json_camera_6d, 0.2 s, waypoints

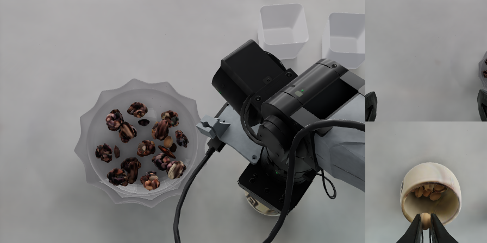R 118 75 699, 4 36 93, 59 -76 27, 11. L -315 -51 510, 0 -15 99, 100 0 1, 98. Camera 772, 0 -32 -95
{"right": {"position": [0.118, 0.075, 0.699], "rotation": [-0.808, -0.540, 0.237, 0.589, -0.762, 0.269], "gripper": 0.011}, "left": {"position": [-0.315, -0.051, 0.510], "rotation": [0.005, -0.989, -0.146, 1.000, 0.004, 0.005], "gripper": 0.098}}

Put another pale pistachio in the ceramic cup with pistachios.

{"right": {"position": [0.117, 0.072, 0.697], "rotation": [-0.808, -0.545, 0.225, 0.589, -0.765, 0.261], "gripper": 0.009}, "left": {"position": [-0.315, -0.051, 0.510], "rotation": [0.006, -0.989, -0.146, 1.000, 0.005, 0.005], "gripper": 0.098}}
